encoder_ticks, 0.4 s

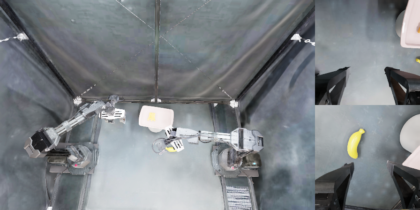R joints -10 2 14 -5 67 -38, 90 -102 149, 10 9 -99, 87 48 13, 55. L joints 45 -15 25 -10 72 -42, 185 225 200, -2 -22 -98, -4 -97 22, 62. Camera -217 0 1250, 45 -1 -89, 2 -100 2
1932,2071,2212,1987,2806,1616,55,2558,1876,2328,1938,2864,1575,62

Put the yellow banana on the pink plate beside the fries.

1935,2135,2304,2043,2719,1810,55,2558,1876,2328,1938,2864,1575,62
